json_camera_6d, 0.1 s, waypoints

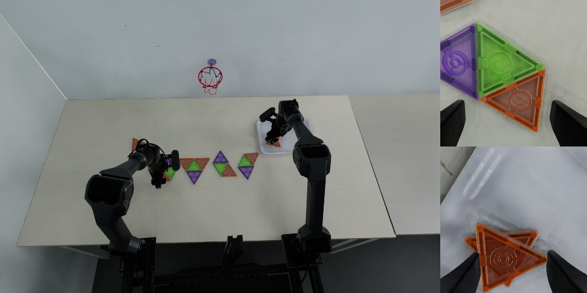R 255 -41 1168, -2 48 88, 76 -57 32, 59. L -248 111 1072, -4 39 92, 15 91 -38, 76. Camera 1024, 2 -49 -87
{"right": {"position": [0.255, -0.041, 1.168], "rotation": [-0.653, -0.670, 0.352, 0.757, -0.568, 0.323], "gripper": 0.059}, "left": {"position": [-0.248, 0.111, 1.072], "rotation": [0.987, -0.127, 0.095, 0.154, 0.910, -0.385], "gripper": 0.076}}

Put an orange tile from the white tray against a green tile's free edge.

{"right": {"position": [0.216, -0.031, 1.139], "rotation": [-0.733, -0.596, 0.328, 0.680, -0.640, 0.357], "gripper": 0.053}, "left": {"position": [-0.282, 0.071, 1.081], "rotation": [0.954, -0.252, 0.161, 0.296, 0.866, -0.402], "gripper": 0.076}}
